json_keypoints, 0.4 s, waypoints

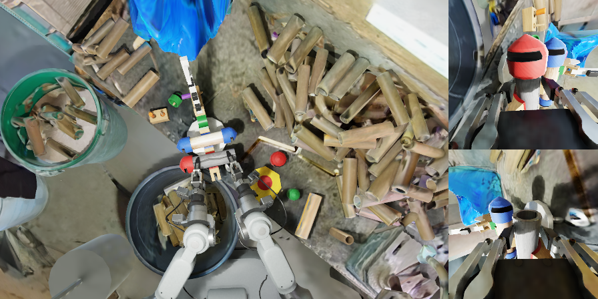R 584 -21 130, 80 33 -50, -50 -8 -86, 52. L 563 90 129, 86 -3 -50, 50 11 86, 52. Camera 518 -3 1321, 8 0 -100, -2 -100 0
{"right": {"points": [488.0, -61.4, 190.3, 602.1, -18.4, 161.1, 565.7, -24.3, 99.2]}, "left": {"points": [459.3, 93.8, 189.3, 581.0, 94.2, 159.8, 544.9, 86.6, 98.2]}}

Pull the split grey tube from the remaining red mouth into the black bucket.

{"right": {"points": [487.9, -60.6, 190.2, 591.6, -19.3, 143.4, 575.8, -21.9, 116.7]}, "left": {"points": [459.2, 94.4, 189.3, 590.4, 96.9, 176.0, 535.2, 85.4, 81.9]}}
